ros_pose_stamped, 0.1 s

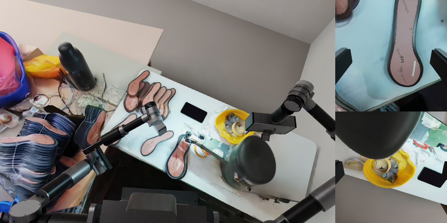R 391 -395 426, 1 0 -100, 4 100 0, 82. L 483 37 156, 3 -6 -100, -79 -61 1, 64. Camera 67 -25 1356, 39 1 -92, 6 -100 2
right_pose: {position: {x: 0.3910, y: -0.3949, z: 0.4259}, orientation: {x: 0.019, y: 1.000, z: 0.000, w: 0.004}}
right_gripper: {position: 0.0819}
left_pose: {position: {x: 0.4834, y: 0.0367, z: 0.1560}, orientation: {x: 0.897, y: -0.441, z: 0.028, w: 0.019}}
left_gripper: {position: 0.0644}

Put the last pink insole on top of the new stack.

right_pose: {position: {x: 0.3910, y: -0.3950, z: 0.4260}, orientation: {x: 0.019, y: 1.000, z: 0.000, w: 0.004}}
left_pose: {position: {x: 0.4785, y: 0.0089, z: 0.1624}, orientation: {x: 0.888, y: -0.457, z: 0.039, w: 0.024}}
